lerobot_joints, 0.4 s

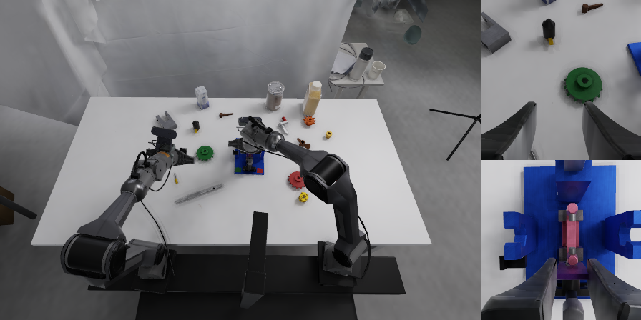R joints 57 121 -95 -15 59 52, 384 -21 95, 32 -2 -95, -6 -100 0, 25. L joints -10 68 -38 -9 16 10, 330 232 173, 73 -16 -67, -22 -98 -1, 35. Camera -173 38 927, 52 -2 -85, -1 -100 2
{"right_j1.pos": 57.4, "right_j2.pos": 121.3, "right_j3.pos": -95.3, "right_j4.pos": -14.9, "right_j5.pos": 59.0, "right_j6.pos": 51.9, "right_grip.pos": 24, "left_j1.pos": -10.0, "left_j2.pos": 68.0, "left_j3.pos": -38.1, "left_j4.pos": -9.3, "left_j5.pos": 15.6, "left_j6.pos": 9.9, "left_grip.pos": 33}

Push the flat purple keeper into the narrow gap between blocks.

{"right_j1.pos": 57.7, "right_j2.pos": 121.1, "right_j3.pos": -94.2, "right_j4.pos": -15.4, "right_j5.pos": 58.1, "right_j6.pos": 52.2, "right_grip.pos": 0, "left_j1.pos": -10.0, "left_j2.pos": 68.0, "left_j3.pos": -38.1, "left_j4.pos": -9.3, "left_j5.pos": 15.6, "left_j6.pos": 9.9, "left_grip.pos": 32}
